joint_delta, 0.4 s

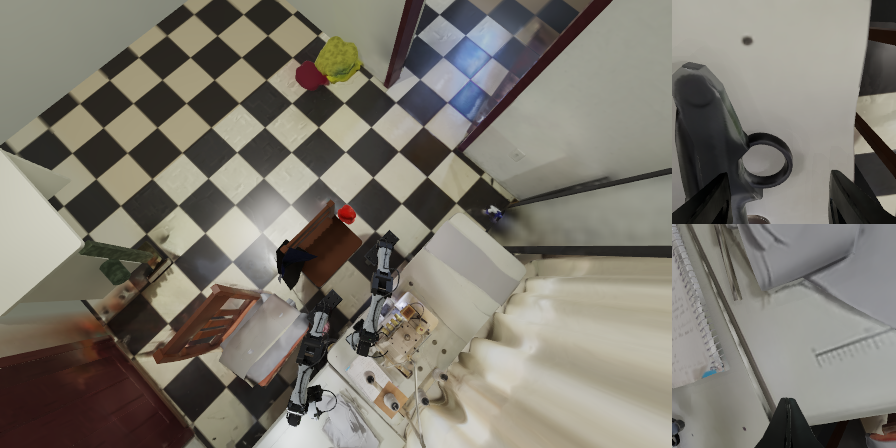R joints -60 119 96 -74 -32 -32, 265 -509 105, 41 35 -84, -38 -78 -50, 0. L joints -60 135 110 -67 4 34, 214 -163 26, -8 -1 -100, -99 8 8, 49. Camera 7 -146 1779, -16 16 -97, 71 70 0

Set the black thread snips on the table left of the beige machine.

R508498519504477500500 L515459487503484514501
